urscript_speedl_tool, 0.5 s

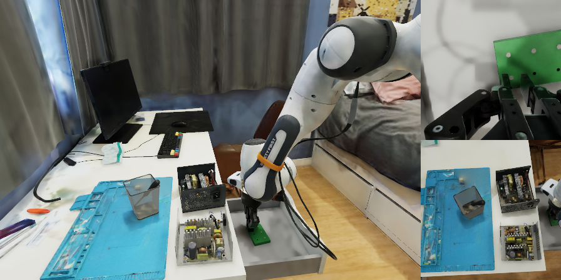R 133 651 680, 0 100 -1, 9 -1 -100, 15. Camera 535, -1 40 92, 100 2 0

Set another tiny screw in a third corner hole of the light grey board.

speedl(in_tool([-0.001, -0.001, -0.001, 0.00, 0.00, 0.00]), a=5)
rq_move(211)
